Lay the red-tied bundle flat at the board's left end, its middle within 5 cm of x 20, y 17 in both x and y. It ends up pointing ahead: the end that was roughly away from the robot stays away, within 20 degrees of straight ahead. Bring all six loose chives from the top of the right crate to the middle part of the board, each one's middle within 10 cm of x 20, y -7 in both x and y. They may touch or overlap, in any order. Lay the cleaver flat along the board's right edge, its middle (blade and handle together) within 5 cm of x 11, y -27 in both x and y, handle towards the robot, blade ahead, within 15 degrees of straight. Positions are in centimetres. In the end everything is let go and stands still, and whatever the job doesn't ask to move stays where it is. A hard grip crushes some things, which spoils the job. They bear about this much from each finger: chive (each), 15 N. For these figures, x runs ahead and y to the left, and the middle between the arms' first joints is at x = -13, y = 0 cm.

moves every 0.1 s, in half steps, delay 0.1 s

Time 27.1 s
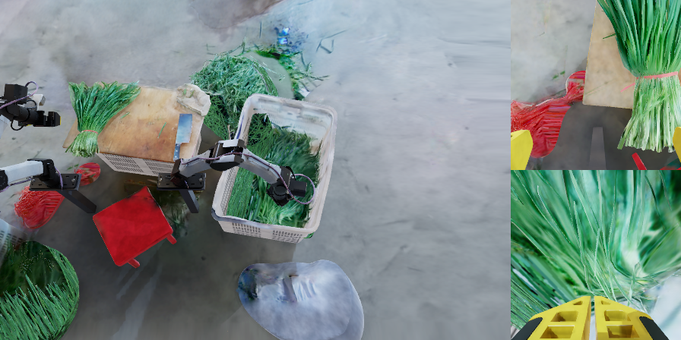C563 R526846386499600503565504424002 L281787455500591541600500499094

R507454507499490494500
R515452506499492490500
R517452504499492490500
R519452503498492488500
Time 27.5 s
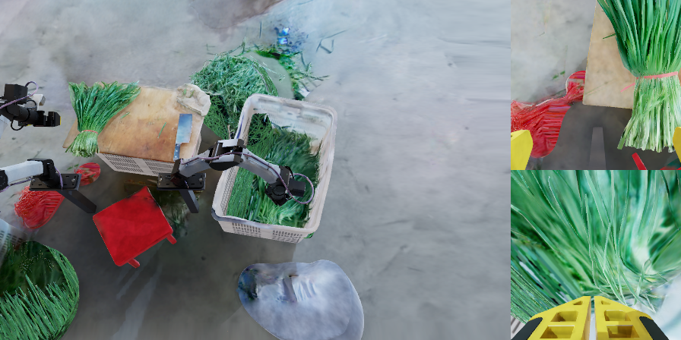C563 R524846387496600504567506426002 L281787455500591541600500499094

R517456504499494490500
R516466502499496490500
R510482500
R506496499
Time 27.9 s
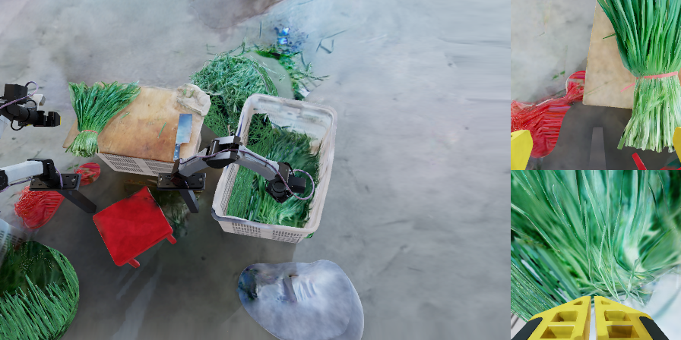C563 R526840388501600503570502428002 L281787455500591541600500499094

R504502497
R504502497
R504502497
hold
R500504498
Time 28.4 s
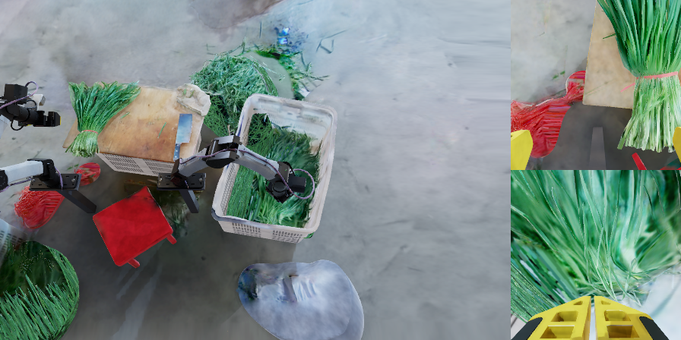C563 R526840388501600503570501428002 L281787455500591541600500499094

R500504498
R500504500
R500504500
R500504500
R500504500
R500504500
R500504500
R500504500
R500504500
hold
R502526498498506502519
R504548497498512502519
R505574495497520505511
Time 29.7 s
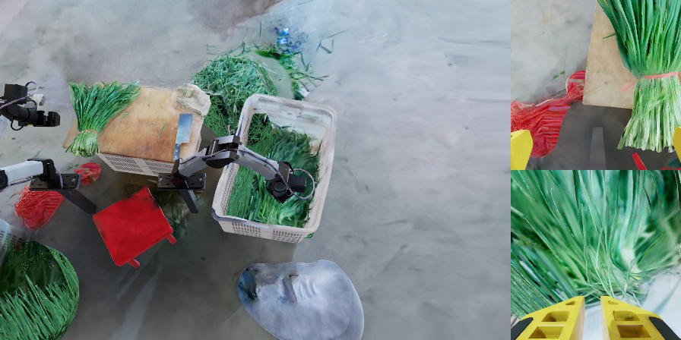C563 R527841388502600503569501427020 L281787455500591541600500499094

R505596495495524507500
R503594493493524507500
R505582493492522503500
R507548495492516499500
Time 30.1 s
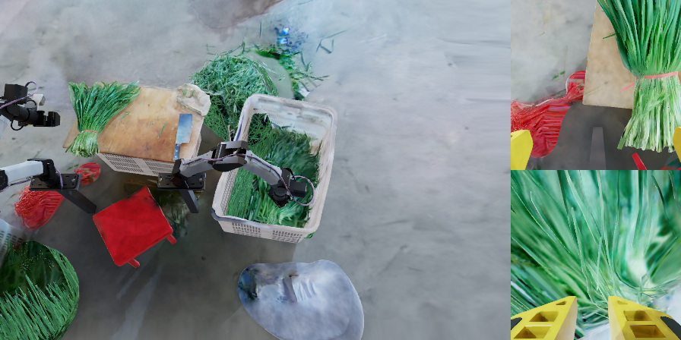C563 R527855387498600503561504420021 L281787455500591541600500499094

R509522495491510497500
R503510495494506499500
R497510496494504503500
R495510497
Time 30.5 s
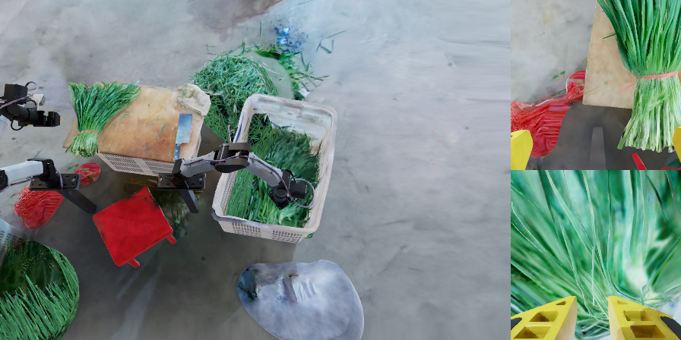C563 R528856387500600502558501418021 L281787455500591541600500499094

R495510497
R496510499
R496508501
R496506501
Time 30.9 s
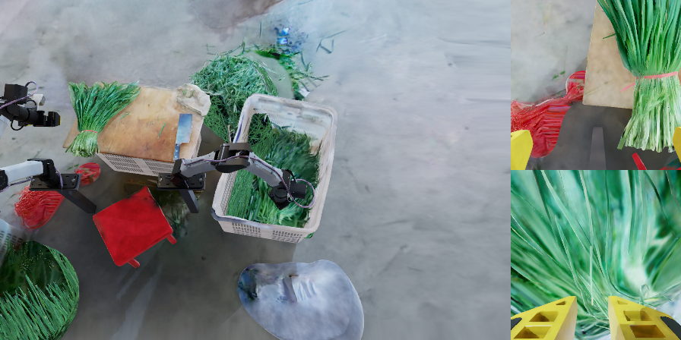C563 R528857387499600500557500418021 L281787455500591541600500499094

hold
hold
hold
R505516503
R511530508
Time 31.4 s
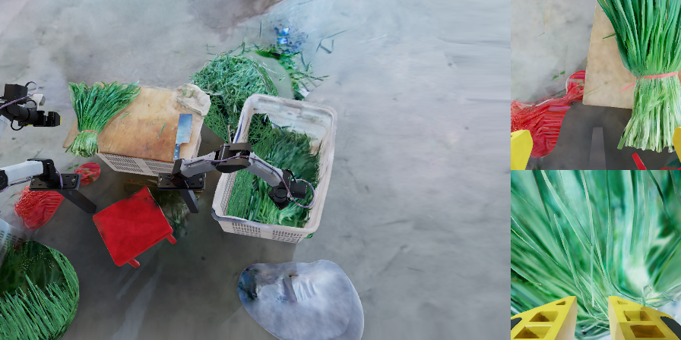C563 R528858387499600499557500418021 L281787455500591541600500499094

R509530509
R507532509
R507528507
R512522502
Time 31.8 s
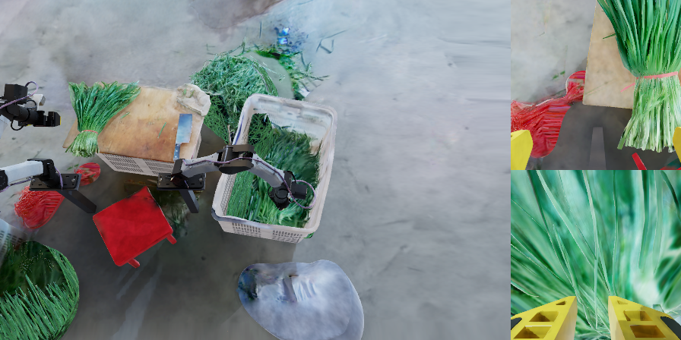C563 R528863388496600500557502418021 L281787455500591541600500499094

R512522500
R510520500
R508518501
R506516501
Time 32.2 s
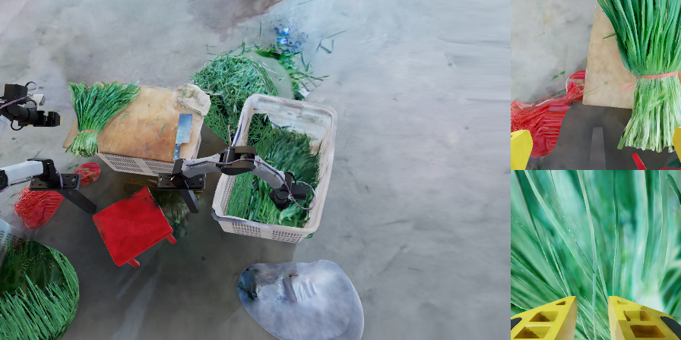C563 R529867388497600500557501418021 L281787455500591541600500499094

R506514501
R506512501
R504512501
R504512501
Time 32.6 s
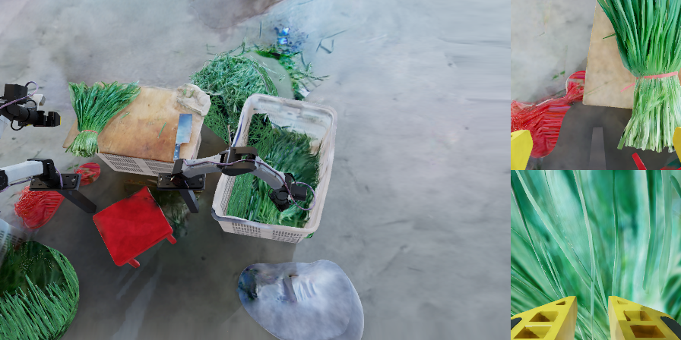C563 R529868388497600499557501418021 L281787455500591541600500499094

R504512501
R504510501
R504506501
R504504501
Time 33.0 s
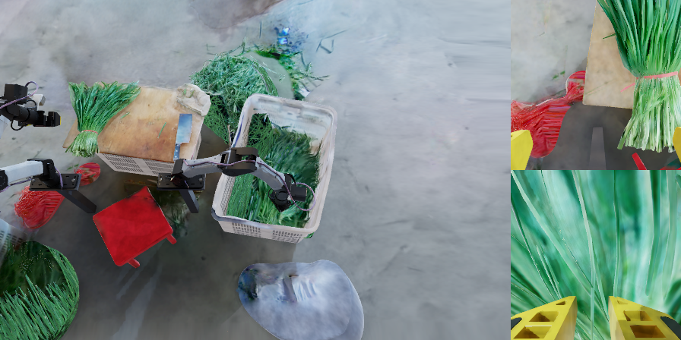C563 R529869388497600499557501418021 L281787455500591541600500499094

R504502501
R504502501
R504502501
R502502502
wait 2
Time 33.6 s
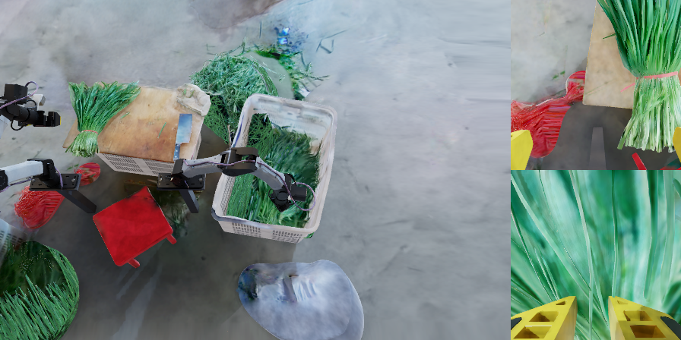C563 R530870388498600499557500418021 L281787455500591541600500499094

hold
hold
hold
R496502501
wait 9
R498500500500500500484
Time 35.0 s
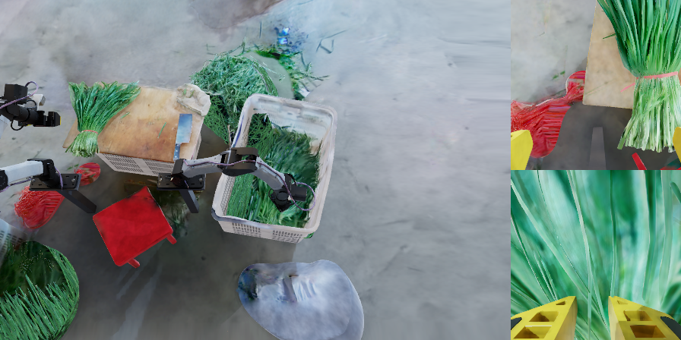C563 R530870388499600499557500418021 L281787455500591541600500499094

R498500500500500500484
R500500500500500500493
hold
hold
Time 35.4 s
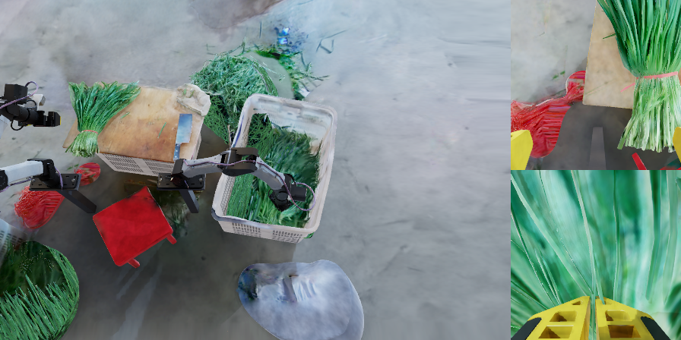C563 R529870388498600499557500418003 L281787455500591541600500499094

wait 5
R500488500
R500476500
R496450501502498498500
R492422503
R479384509504488497500
R474354516505478493500
R475348520505472491500
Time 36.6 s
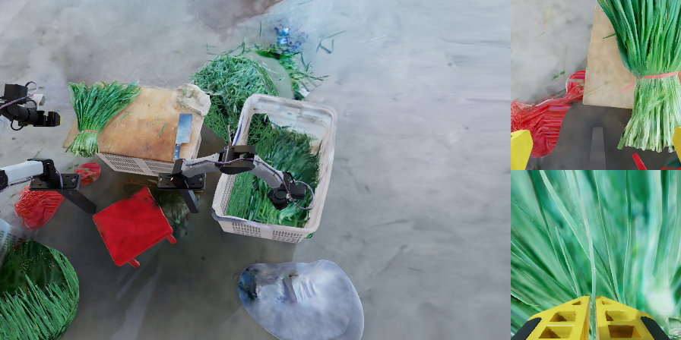C563 R526861389497600500559502419003 L281787455500591541600500499094

R473360522507470491500
R475396522505474495500
R470424519506478499500
R478452513504484501500
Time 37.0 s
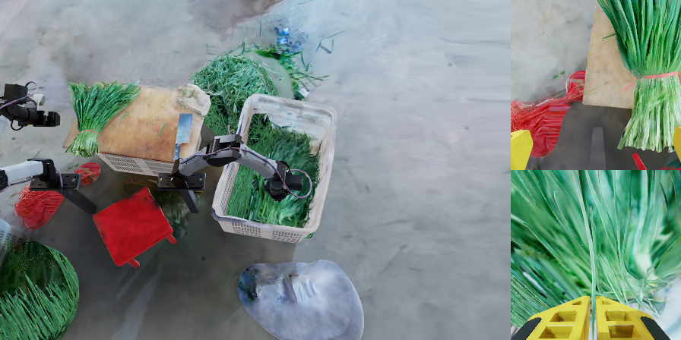C563 R523844391501600502568501426003 L281787455500591541600500499094

R483466509504490499500
R493470505502492498500
R497470505501494496500
R501466504501496496500
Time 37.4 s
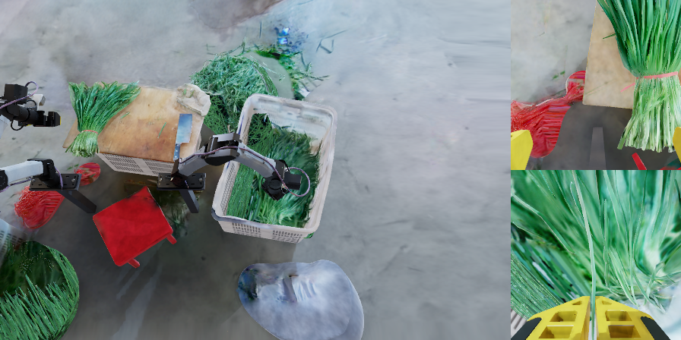C563 R521844392499600503570503428003 L281787455500591541600500499094

R503466504501496494500
R503470504501496496500
R500480502
R498494502
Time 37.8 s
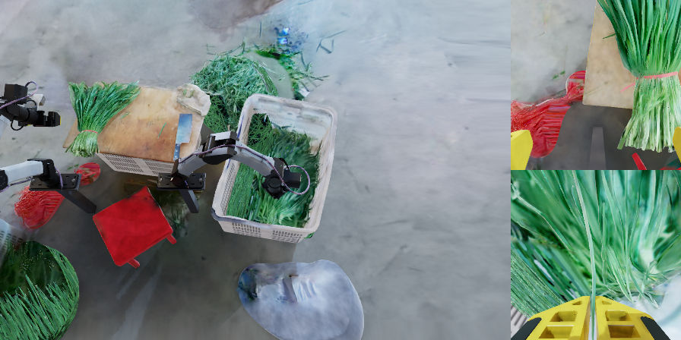C563 R522840392501600503571501429003 L281787455500591541600500499094

R496504501
R498504500
R500504500
R500504500
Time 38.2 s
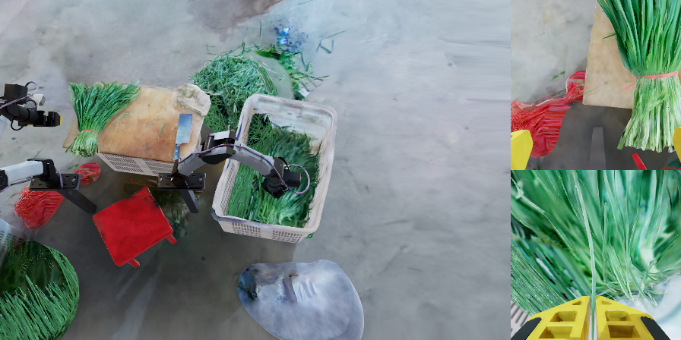C563 R521840393501600503572502430003 L281787455500591541600500499094

R500504500
R500504500
R500504500
hold
R500504500
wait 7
R488490514500498500500
R474476528502496500500
R449450554502490498500
R440416570503488493500
R432388585504486487500
R427382592504484487500
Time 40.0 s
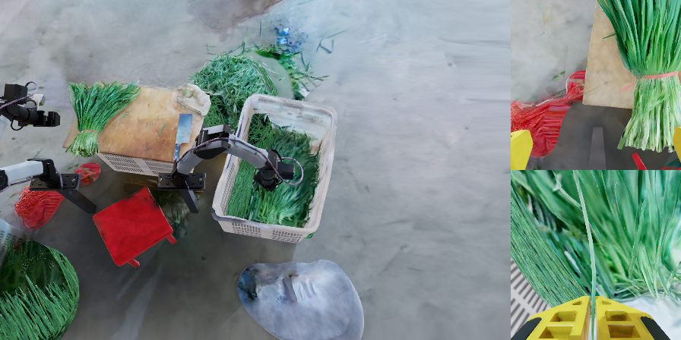C563 R512835402498600504576504435003 L281787455500591541600500499094

R409402597505484493500
R398422600506484497500
R386448604506484501500
R384460604506486501500
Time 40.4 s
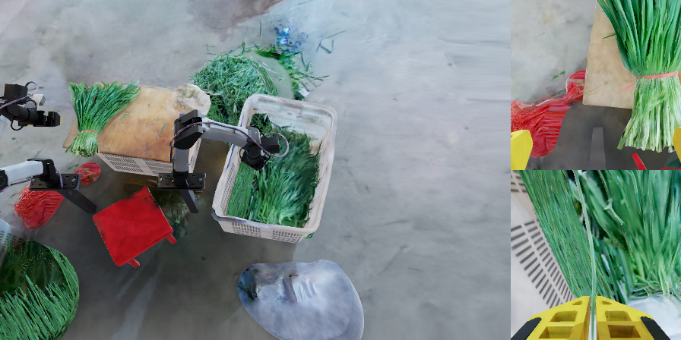C563 R497819421503600507585501448003 L281787455500591541600500499094

R382470603506488499500
R381476599506490497500
R376480589506492497500
R375482581506496497500
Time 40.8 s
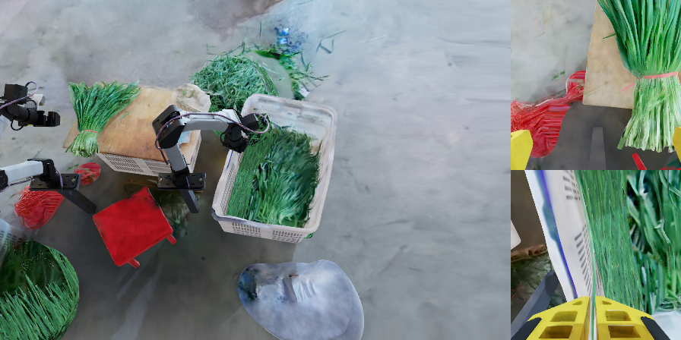C563 R476816440502600509592502461003 L281787455500591541600500499094

R371486572506500497500
R368488566504502497500
R367492560504506497500
R369494556501508496500
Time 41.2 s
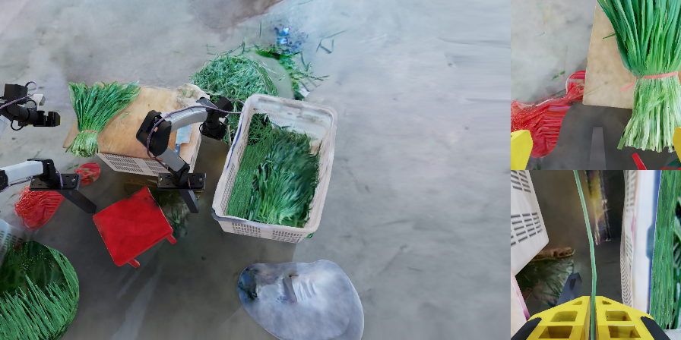C563 R452814454501599512596503471003 L281787455500591541600500499094

R370496552501512496500
R372496550503514493500
R373498545503516493500
R373500545505516493500
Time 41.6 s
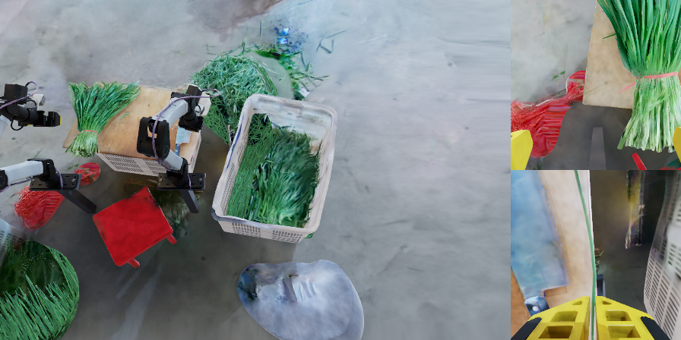C563 R426814462499599511598503479003 L281787455500591541600500499094

R375502543507516493500
R374500547511514492500
R368498540517512491500
R365502530519512493500
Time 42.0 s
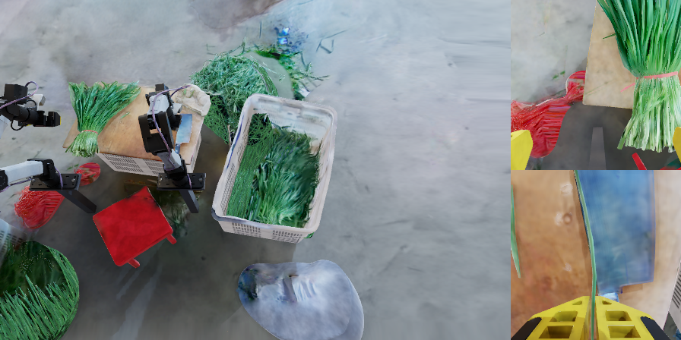C563 R402817464500600508599501484003 L281787455500591541600500499094

R378514520518512495500
R392524518518514497500
R421534524518514497500
R439540527518514499500
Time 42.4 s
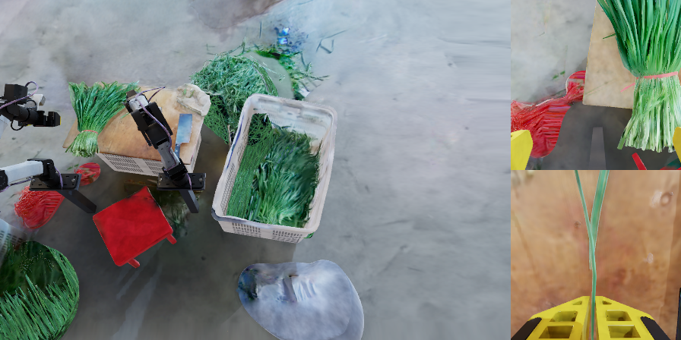C563 R382823461503600508599498487003 L281787455500591541600500499094

R461538534518514501500
R475538534518512501500
R488526528516510500500
R498514525514508498500
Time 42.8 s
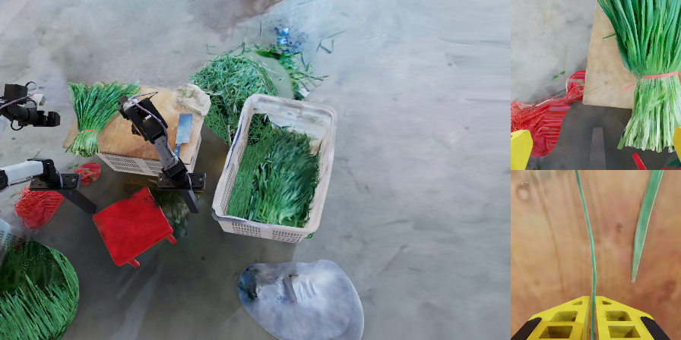C563 R377829463502599510599500483003 L281787455500591541600500499094

R501502522512506498500
R505498521512504496500
R507498517510504497500
R507498517510504497500
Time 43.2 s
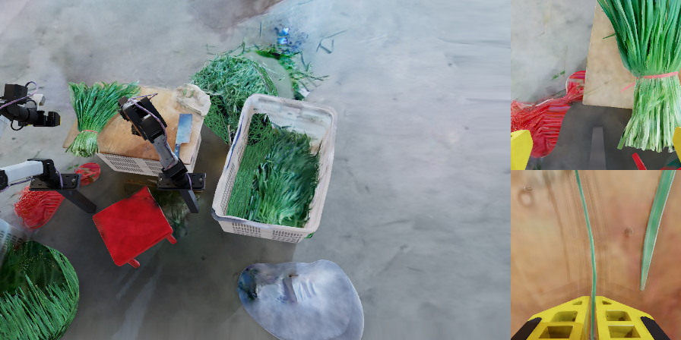C563 R376830464502599512598501482003 L281787455500591541600500499094

R506498515508504497500
R505500509506502497500
R505500505
R504500501
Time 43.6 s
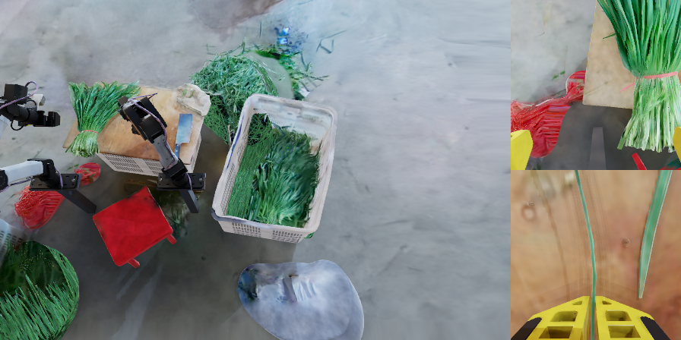C563 R376830465503599515598500481003 L281787455500591541600500499094

hold
hold
hold
hold
R500498498498500500519
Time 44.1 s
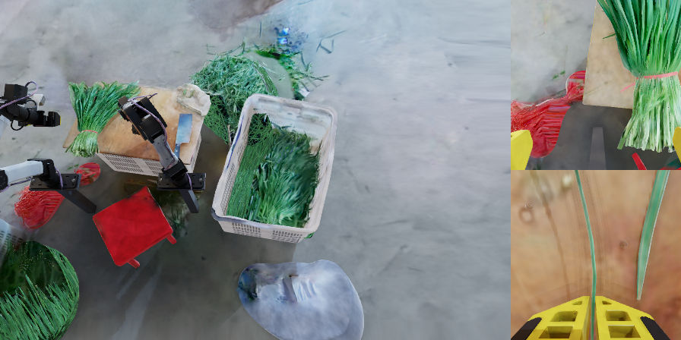C563 R377830466504599516598499481003 L281787455500591541600500499094

R500498498500500500519
R502472498500500500511
R506448499
R535420489498500500500
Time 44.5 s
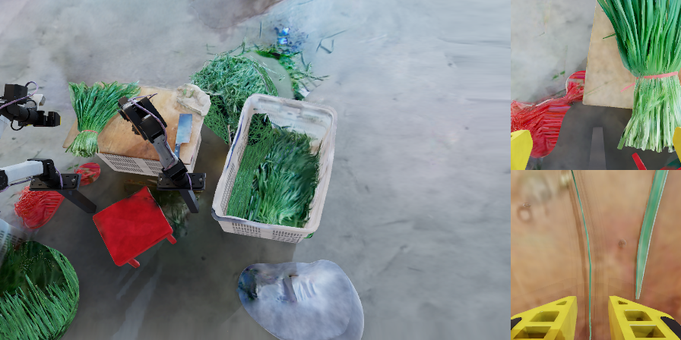C563 R377829465504599515598498481021 L281787455500591541600500499094

R558396483
R604418464497498505500
R635452443490496501500
R654488424484492500500
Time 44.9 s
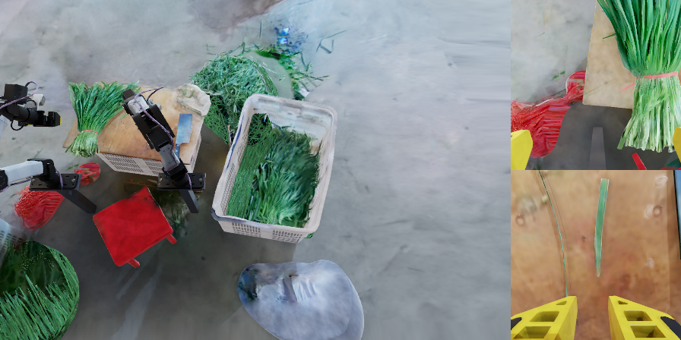C563 R391815463502598519597502476021 L281787455500591541600500499094

R653504414478486499500
R644502420480482503500
R637500427484478504500
R635500427485474506500
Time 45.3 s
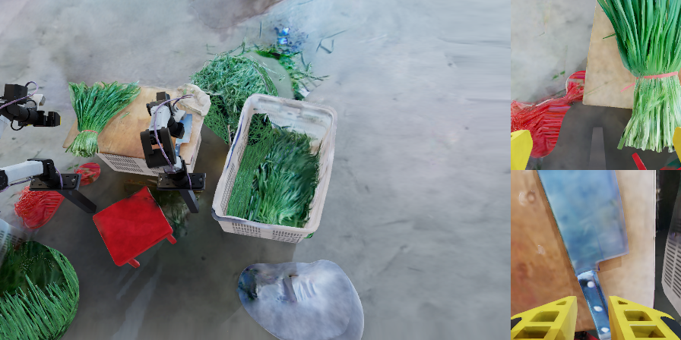C563 R420816452505599511595499469021 L281787455500591541600500499094

R631500428487470506500
R629502430487466508500
R625502433489464508500
R626504439491464507500
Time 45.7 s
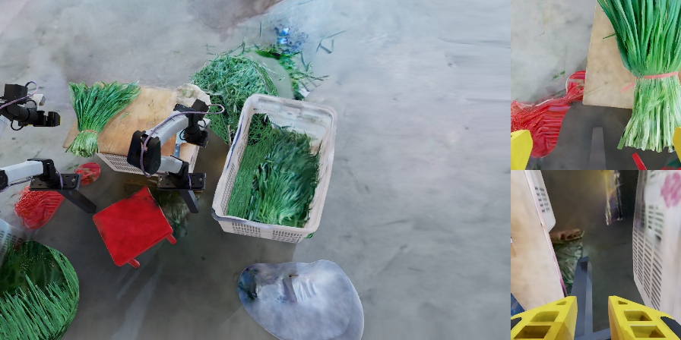C563 R442816441505600504594496467021 L281787455500591541600500499094

R634500448496466503500
R643502452502468498500
R651504453502472490500
R656510448502476484500
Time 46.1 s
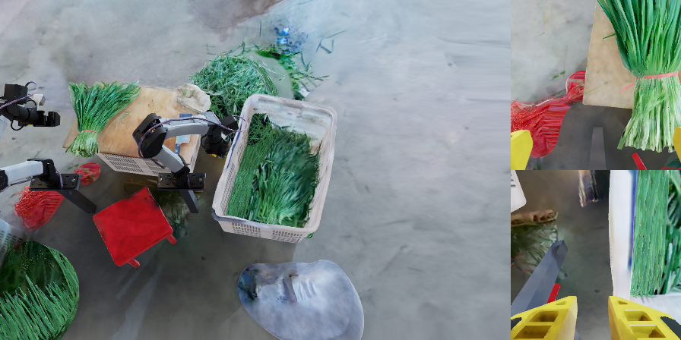C563 R466820427500600497596499471021 L281787455500591541600500499094

R657516444499480480500
R659520438498486476500
R662524433498490474500
R661528429498492470500
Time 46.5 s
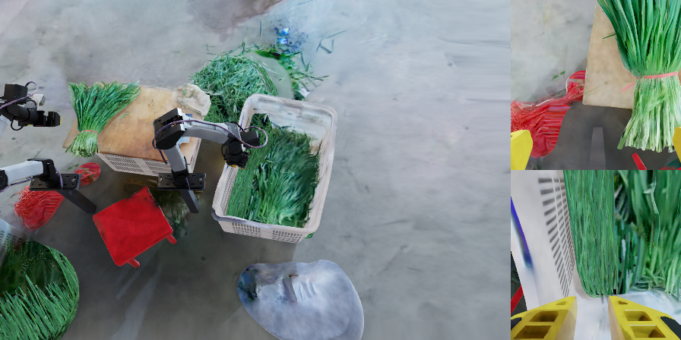C563 R488825415507600494596492472021 L281787455500591541600500499094

R663530427495494468500
R663532425495496466500
R667530424495498466500
R666532422495500466500
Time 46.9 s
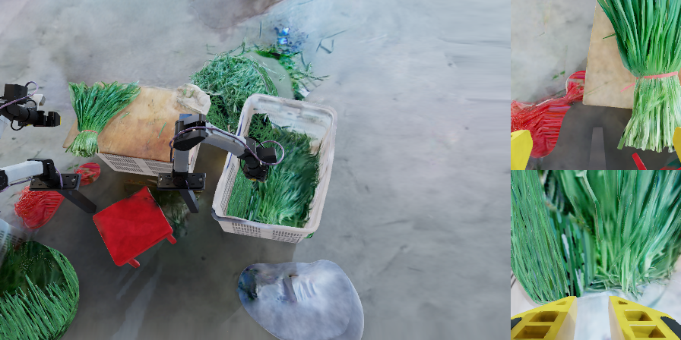C563 R507831403517598491593481470021 L281787455500591541600500499094

R664534423495500466500
R655542426496500470500
R647548429496500474500
R635562439497498480500
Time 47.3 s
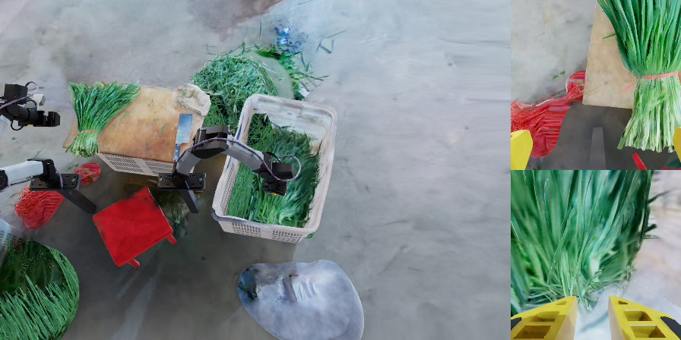C563 R532841389529595487589468467021 L281787455500591541600500499094

R624574447500496486500
R603586460500494490500
R586596469501494494500
R562586481501494496500
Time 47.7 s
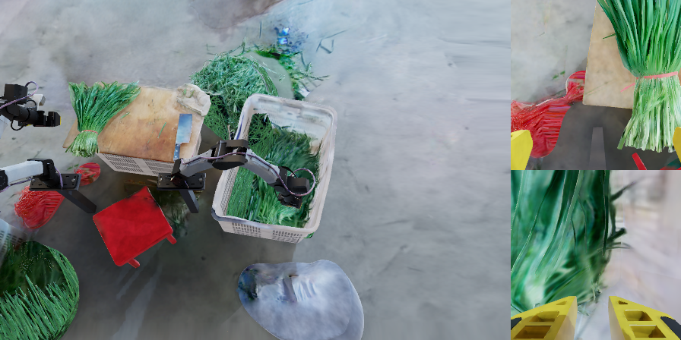C563 R548855380533593484587464467021 L281787455500591541600500499094

R547572489503494495500
R532538495503494493500
R526512498503496493500
R522498499503496491500
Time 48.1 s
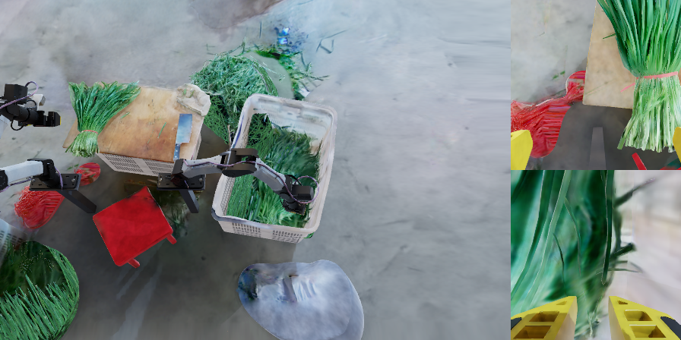C563 R551865379531594484588465468021 L281787455500591541600500499094

R522496499503496493500
R518500501503496495500
R516500502503496495500
R510504502504496497500
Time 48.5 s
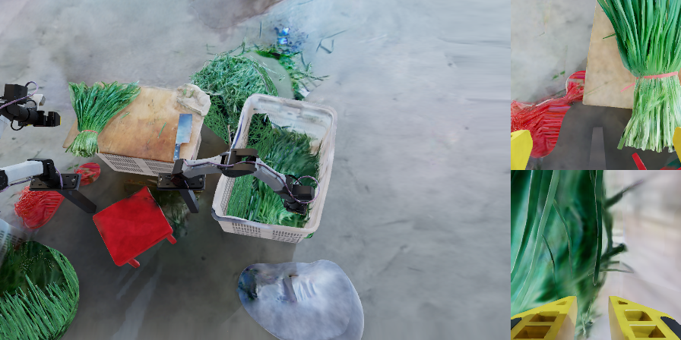C563 R554863378534593484587462468021 L281787455500591541600500499094

R503508504
R498508502
R500504502
hold
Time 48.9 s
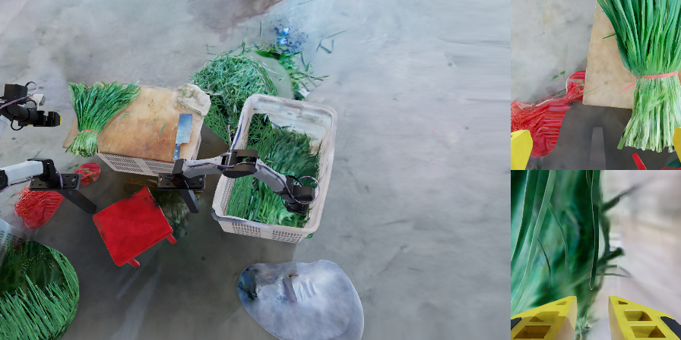C563 R554865379534593486588463469021 L281787455500591541600500499094

hold
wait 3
R504512499500502500500
R508526499500504500500
R510536499
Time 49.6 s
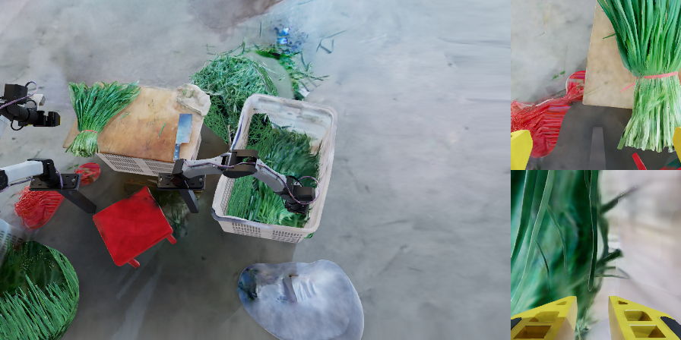C563 R555865379535593486587462469021 L281787455500591541600500499094

R506540499
R504528499500506500500
R508518497
R512510496
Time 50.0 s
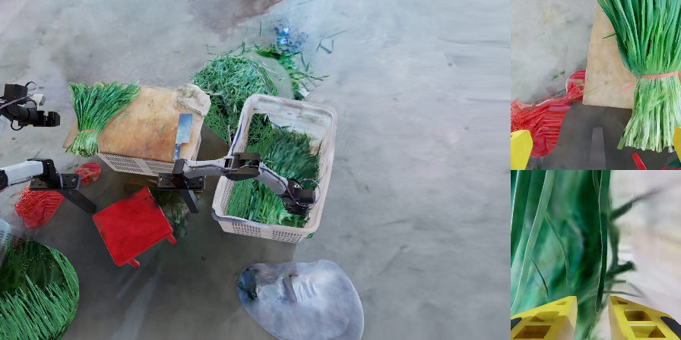C563 R555871379533593487588464468021 L281787455500591541600500499094

R512506496
R508508497
R502510498
R502512498
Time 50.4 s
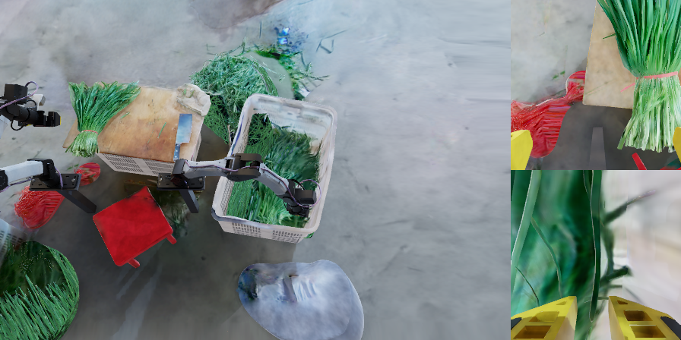C563 R557872378535593486587463468021 L281787455500591541600500499094

R502512498
R502514498
R499520496
R496520499
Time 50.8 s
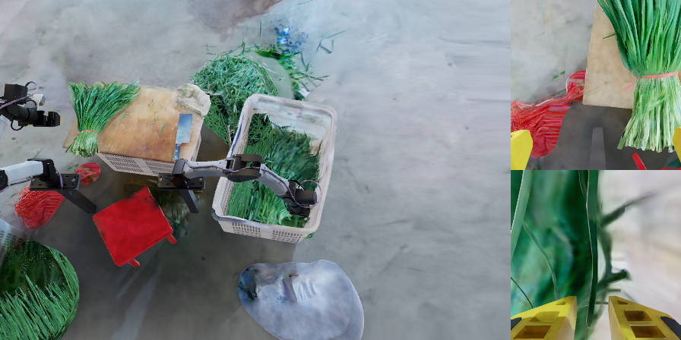C563 R558873378535593486587462468021 L281787455500591541600500499094

R494518499
R492518499
R490518500
R490518498
R490516500
R490516500
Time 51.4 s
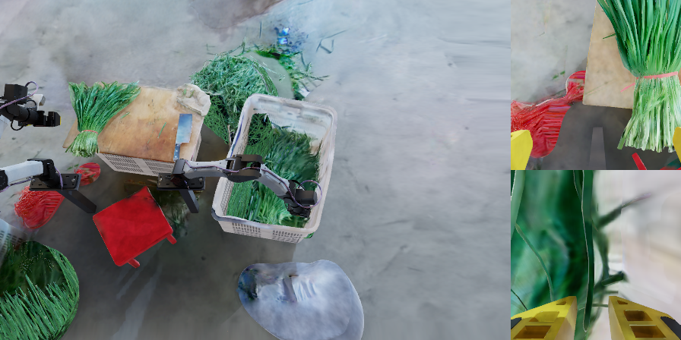C563 R558873378536592486586461468021 L281787455500591541600500499094

R490516500
R490516500
R490516500501500504484
R490516501501500504484
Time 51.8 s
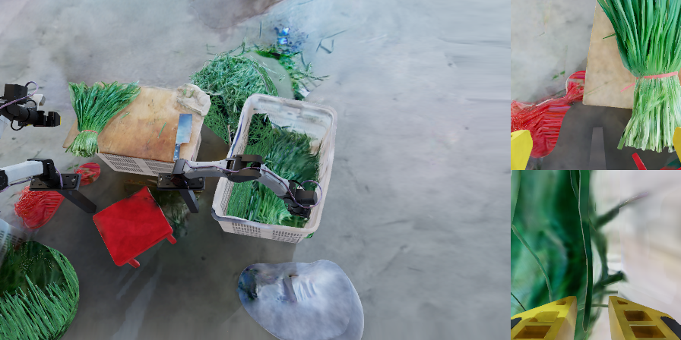C563 R558873378536592486586461467012 L281787455500591541600500499094

R490514501501500504493
R490506500
R488506500
R490506501
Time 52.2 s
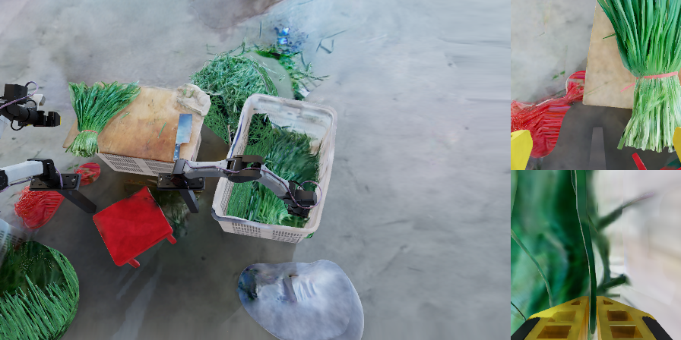C563 R558874378537592486586461467005 L281787455500591541600500499094

R490506501501498504507
R492504501
R494504501
R494504499
R494504499
R494504499
R494504499
R494504499
R494504499
R494504499
R494504501
R494504499
R494502501
R494504501
R494504501
R494502501
R494502501
R492488501
R490474503
R475446512
R459420522501498506500
R433392540504494512500
